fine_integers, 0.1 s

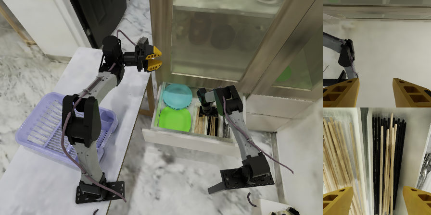R 438 -300 -298, -2 -30 -96, -26 -92 29, 64. L 440 19 291, -9 -100 0, 3 0 100, 42. Camera -87 43 860, 47 -2 -88, -9 -100 -2
43832,-29970,-29801,28162,-3743,262,6352,44012,1947,29103,15661,-456,-915,4238

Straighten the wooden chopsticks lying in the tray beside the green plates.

42953,-30738,-32191,27993,-3538,-69,6264,44038,1955,29082,15661,-446,-911,4238
